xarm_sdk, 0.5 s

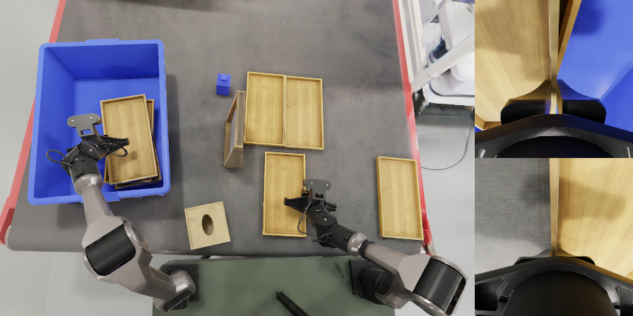R 275 -100 20, 50 -2 -87, 5 100 0, 5. L 421 540 85, 48 11 -87, -21 98 0, 5. Camera 149 205 952, 25 -8 -96, 0 -100 8
right.set_servo_cartesian([275.5, -99.9, 20.2, 179.8, 29.8, 177.1])
right.set_gripper_position(53)
left.set_servo_cartesian([421.2, 539.6, 85.1, 179.9, 29.5, -167.7])
left.set_gripper_position(54)

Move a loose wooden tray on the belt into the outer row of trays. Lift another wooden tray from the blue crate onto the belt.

right.set_servo_cartesian([269.9, -105.2, 59.0, 180.6, 28.7, 177.0])
right.set_gripper_position(0)
left.set_servo_cartesian([418.5, 530.9, 148.5, 180.7, 28.1, -169.4])
left.set_gripper_position(0)
